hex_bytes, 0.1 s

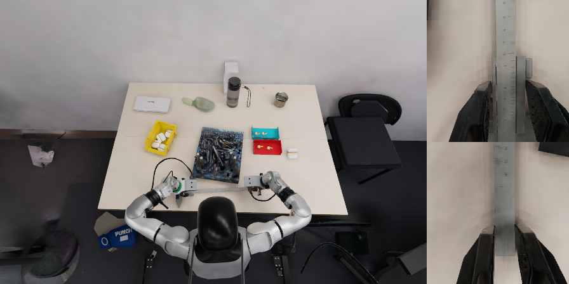R 182 1062 282, -41 91 -3, -4 1 100, 17. L -134 1059 263, 38 92 1, 4 0 -100, 29. Camera 1076, -1 89 45, 100 1 0

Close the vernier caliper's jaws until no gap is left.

7F88127F67EE7F380EFFF808802808800800800FFF
